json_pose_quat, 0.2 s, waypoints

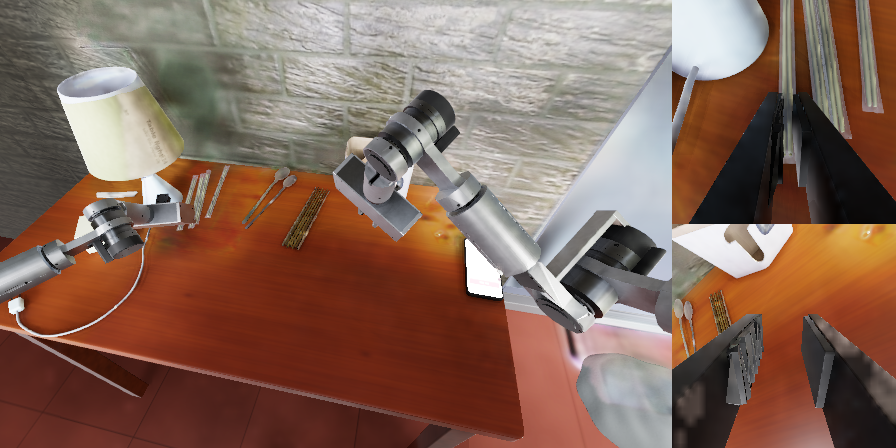R 616 -5 159, 53 2 -85, -52 -78 -35, 28. L 688 489 19, 63 14 -76, 22 -98 0, 7. Base. Head 6 48. Camera 174 4 621, 66 9 -74, 11 -99 -2
{"right": {"position": [0.616, -0.005, 0.159], "rotation": [0.101, -0.908, 0.315, -0.258], "gripper": 0.028}, "left": {"position": [0.688, 0.489, 0.019], "rotation": [0.037, -0.934, -0.102, -0.341], "gripper": 0.007}, "base": [0.000, 0.000, 0.000], "head": [0.104, 0.836]}

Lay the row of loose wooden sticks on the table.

{"left": {"position": [0.686, 0.487, 0.025], "rotation": [0.037, -0.935, -0.103, -0.338], "gripper": 0.000}, "head": [0.102, 0.836]}
